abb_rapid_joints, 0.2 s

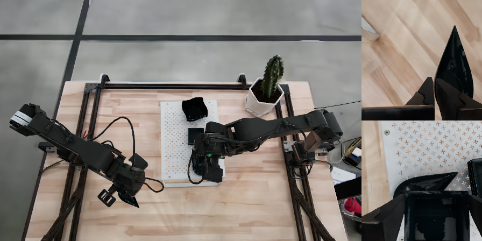R joints 10 101 98 -64 8 15, -49 -49 226, 8 41 -91, 99 -11 3, 60. L joints -25 84 65 -60 7 11, -148 205 148, -20 -16 -97, -79 61 6, 1. Camera -305 24 1040, 43 0 -90, 1 -100 0
T_ROB_R: MoveAbsJ [10.3,101.2,98.4,-64.2,8.3,14.6], vmax, fine, tool0;
T_ROB_R: g_MoveTo 60.3;
T_ROB_L: MoveAbsJ [-25.4,83.9,65.3,-60.0,6.7,10.7], vmax, fine, tool0;
T_ROB_L: g_MoveTo 1.3;

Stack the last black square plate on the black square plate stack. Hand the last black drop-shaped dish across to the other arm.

T_ROB_R: MoveAbsJ [8.1,101.8,99.5,-64.4,7.2,12.2], vmax, fine, tool0;
T_ROB_R: g_MoveTo 49.9;
T_ROB_L: MoveAbsJ [-24.9,83.4,65.8,-59.4,5.6,6.4], vmax, fine, tool0;
T_ROB_L: g_MoveTo 0.0;
